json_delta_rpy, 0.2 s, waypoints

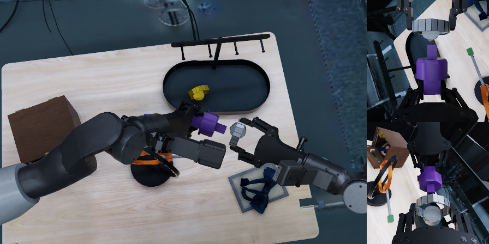R 346 -155 252, 61 76 -21, 72 -41 56, 56. L 392 -64 255, 30 -56 -77, -72 40 -57, 26. Camera 120 -1 1121, 30 -4 -95, -13 -99 0

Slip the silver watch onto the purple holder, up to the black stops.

{"right": {"position": {"x": 2.8, "y": 5.8, "z": 0.2}, "rotation": {"roll": -0.7, "pitch": 0.1, "yaw": 0.2}, "grip": 0.21}, "left": {"position": {"x": 0.1, "y": 0.0, "z": 0.2}, "rotation": {"roll": 0.0, "pitch": -0.1, "yaw": 0.0}, "grip": 0.00}}
